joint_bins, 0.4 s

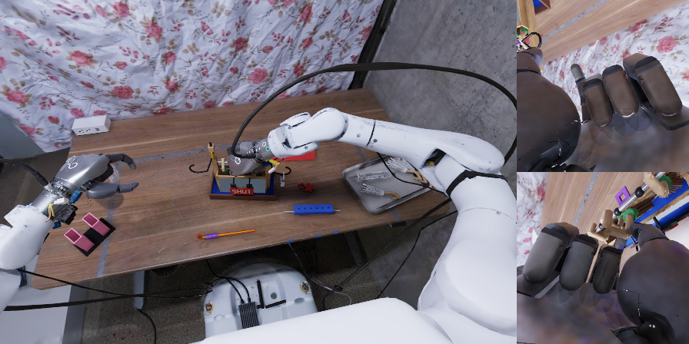R joints 18 -52 -79 -114 -54 37 28, 522 -10 197, 54 -14 -83, -24 -97 1, 7, tips -40 -147 232, -41 -164 235, -20 -140 138, -1 -141 133, 16 -150 128. L joints 95 62 -39 -118 9 -17 -16, 481 303 298, 27 -36 -89, 96 11 25, 38, tips -87 138 213, -87 190 218, -43 153 124, -25 150 119, -9 162 112. Camera 41 38 878, 56 -10 -83, -18 -98 0

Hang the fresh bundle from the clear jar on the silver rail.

127 131 126 137 126 131 122 0 128 128 128 128 128 128 128 128 128 128 128 128 128 128 128 128 128 128 128 128 128 128 110 128 128 128 128 128 128 128 128 128 128 128 128 128 128 128
